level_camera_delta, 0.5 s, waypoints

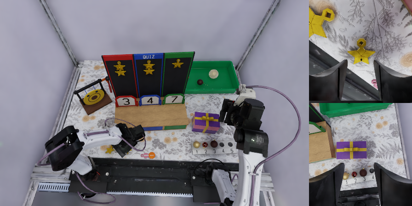R 325 695 362, 11 57 81, 99 0 -14, 58. L -143 978 284, -21 96 18, 69 1 72, 52. Camera 999, 0 86 51, 100 -1 0

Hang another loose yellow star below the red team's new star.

R500500500500500500501 L502509500500500500499
